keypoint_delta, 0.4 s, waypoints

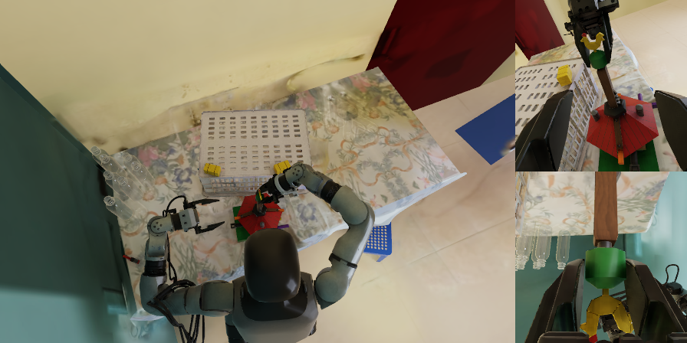R 9 891 333, -68 72 -15, 21 -1 -98, 26. L -113 854 272, 94 16 29, 23 29 -93, 60. Camera 1163, 0 90 43, 100 0 0

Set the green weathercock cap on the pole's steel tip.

R502510500503499473492498524 L500500500501502496499499504
